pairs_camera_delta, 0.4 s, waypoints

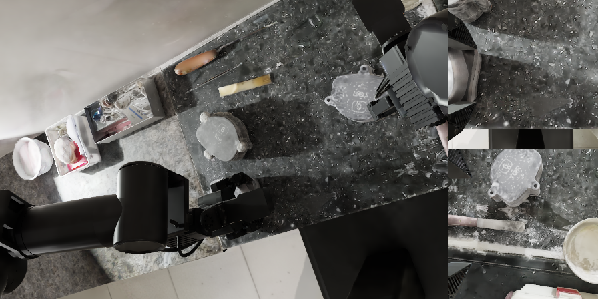R 312 -91 633, 46 -7 89, 78 -44 -44, 103. L 61 104 871, 50 -9 86, 31 95 -8, 70. Camera 851, -46 7 -89

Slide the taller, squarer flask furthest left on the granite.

R: position x=+0 y=+0 z=+0 rotation rx=+0.0 ry=+0.0 rz=+0.0 | L: position x=-24 y=+10 z=+13 rotation rx=+0.9 ry=-1.8 rz=+3.0 grip=-1
